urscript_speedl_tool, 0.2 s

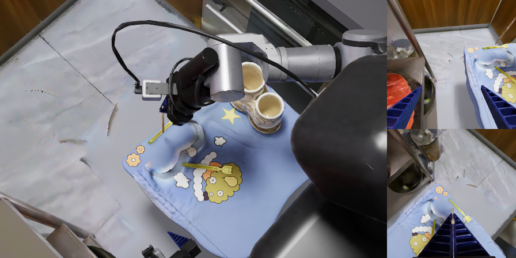R -76 1104 381, -54 84 -2, -5 0 100, 4. L -95 1142 54, -50 60 63, 77 -1 64, 103. Camera 1347, 0 96 29, 100 0 0

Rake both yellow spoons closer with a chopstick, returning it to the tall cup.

speedl(in_tool([0.022, 0.022, 0.053, 0.00, 0.06, 0.00]), a=5) # right
rq_move(255) # right
speedl(in_tool([0.000, 0.000, 0.000, 0.00, 0.00, 0.00]), a=5) # left
rq_move(0) # left
